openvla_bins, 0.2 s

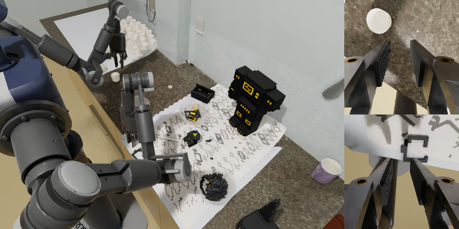R -180 124 1034, -7 70 71, 72 53 -45, 23. L -302 -283 1320, -8 68 73, 97 23 -11, 26. Camera 933, 0 -67 -74

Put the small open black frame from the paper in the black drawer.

135 148 155 128 127 128 86 128 128 128 128 128 128 99
